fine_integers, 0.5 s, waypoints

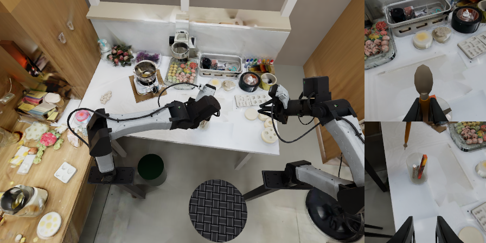R 215 -236 264, 30 76 -58, 93 -37 0, 22. L 264 -15 233, 78 -28 -56, -37 -93 -6, 9. Camera -192 50 933, 46 3 -89, 3 -100 -2
21537,-23600,26395,-19958,-13565,-10272,2166,26416,-1481,23316,26057,-5480,14051,884

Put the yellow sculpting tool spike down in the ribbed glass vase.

21528,-23617,26386,-19980,-13560,-10250,2067,26780,-3849,24962,24897,-5281,15375,0
